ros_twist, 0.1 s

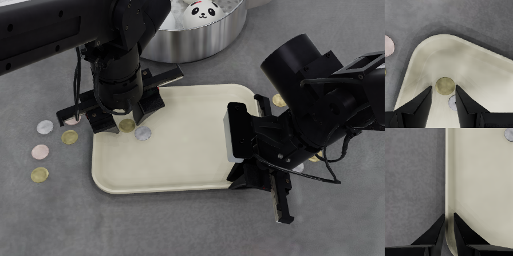R 267 -51 20, 1 52 -85, 100 -3 0, 10. L 372 93 16, 8 1 -100, 35 -94 1, 27. Camera -33 31 620, 54 -4 -84, -8 -100 0

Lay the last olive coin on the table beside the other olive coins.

right_twist: {linear: {x: 0.000, y: 0.000, z: 0.000}, angular: {x: 0.00, y: 0.00, z: 0.00}}
right_gripper: {position: 0.003}
left_twist: {linear: {x: 0.001, y: 0.005, z: 0.036}, angular: {x: 0.00, y: -0.02, z: 0.00}}
left_gripper: {position: 0.016}
